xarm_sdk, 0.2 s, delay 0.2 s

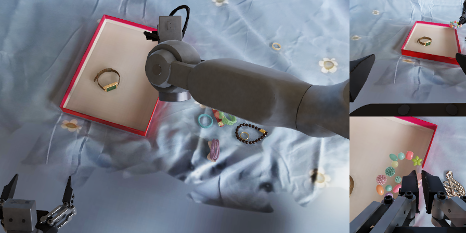R 717 -47 91, 60 -2 -80, -7 -100 -3, 9. L 418 213 191, 95 -15 -26, -16 -99 -1, 98. Camera 101 6 997, 45 -5 -89, -12 -99 0
right.set_servo_cartesian([717.1, -47.3, 90.8, -177.9, -36.6, -5.3])
right.set_gripper_position(76)
left.set_servo_cartesian([417.7, 213.5, 190.9, -177.6, -74.7, -11.6])
left.set_gripper_position(850)

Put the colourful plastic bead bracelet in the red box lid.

right.set_servo_cartesian([748.4, 2.0, 73.2, -179.6, -42.9, 6.3])
right.set_gripper_position(0)
